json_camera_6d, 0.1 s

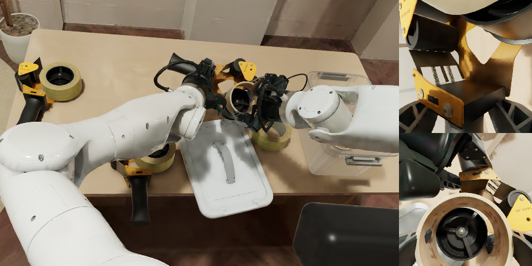R 110 -85 893, -54 -20 82, 53 -83 15, 84. L 16 -160 961, 24 -48 84, -34 77 54, 45. Camera 853, 17 -56 -81
{"right": {"position": [0.110, -0.085, 0.893], "rotation": [-0.653, -0.518, -0.553, 0.535, -0.832, 0.148], "gripper": 0.084}, "left": {"position": [0.016, -0.160, 0.961], "rotation": [0.909, 0.416, -0.023, -0.339, 0.772, 0.538], "gripper": 0.045}}

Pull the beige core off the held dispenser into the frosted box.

{"right": {"position": [0.109, -0.084, 0.892], "rotation": [-0.652, -0.517, -0.554, 0.533, -0.833, 0.149], "gripper": 0.042}, "left": {"position": [0.018, -0.159, 0.960], "rotation": [0.908, 0.418, -0.028, -0.339, 0.772, 0.537], "gripper": 0.000}}
